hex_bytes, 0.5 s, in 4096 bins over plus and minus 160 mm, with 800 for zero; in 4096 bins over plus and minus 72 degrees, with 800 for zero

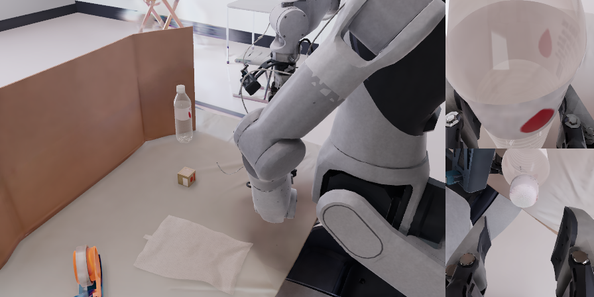R 166 493 990, 0 100 0, -20 0 98, 55. L 174 680 1003, 16 14 98, 99 0 -16, 69. Camera 779, 0 53 85, 100 0 0

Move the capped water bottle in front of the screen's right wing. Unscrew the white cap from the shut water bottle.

7AF80FA117FF7FF7FD8E9800800800800800800C5D
